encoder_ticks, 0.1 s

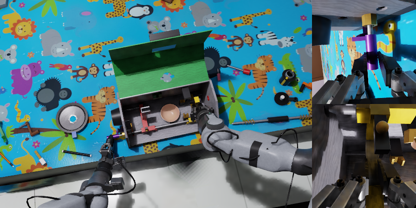R joints -22 51 -51 87 -94 6 -47, 564 -157 309, 70 3 -71, -4 100 1, 16. L joints 22 -43 78 -83 -5 21 -37, 489 199 274, 85 -21 -49, -50 -3 -86, 16. Camera 105 84 1605, 35 -6 -93, -17 -99 0
1797,2628,1465,3035,978,2122,1513,16,2299,1560,2930,1109,1994,2286,1624,16

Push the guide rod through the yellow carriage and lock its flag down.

1797,2628,1465,3035,978,2122,1513,0,2300,1555,2928,1108,1995,2290,1624,0
